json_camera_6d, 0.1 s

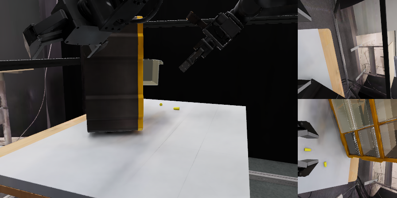R 134 -121 930, -68 67 29, 22 -19 96, 46. L -170 -78 453, -66 47 59, 59 -16 79, 107. Camera 224, 0 -98 -19
{"right": {"position": [0.134, -0.121, 0.930], "rotation": [-0.696, -0.718, 0.022, 0.223, -0.187, 0.957], "gripper": 0.046}, "left": {"position": [-0.170, -0.078, 0.453], "rotation": [-0.460, -0.871, 0.175, 0.594, -0.155, 0.789], "gripper": 0.107}}

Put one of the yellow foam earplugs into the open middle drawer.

{"right": {"position": [0.129, -0.072, 0.943], "rotation": [-0.792, -0.604, 0.084, 0.246, -0.189, 0.951], "gripper": 0.042}, "left": {"position": [-0.170, -0.078, 0.453], "rotation": [-0.460, -0.871, 0.175, 0.594, -0.155, 0.789], "gripper": 0.107}}
